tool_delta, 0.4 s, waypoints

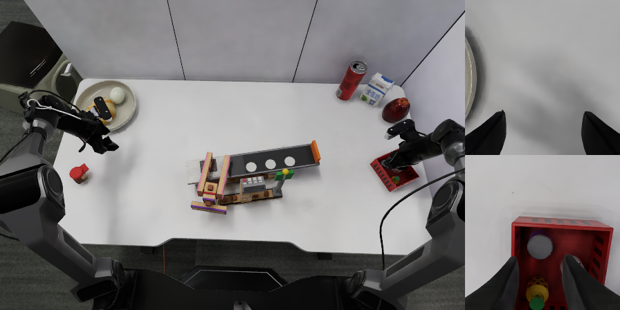R 470 788 342, -8 98 16, 88 0 48, 31. L -373 753 400, 25 95 17, 56 0 -83, 56. Camera 859, -1 91 42, 100 1 0

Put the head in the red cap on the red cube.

R500500500500500500499 L344511483507505479501
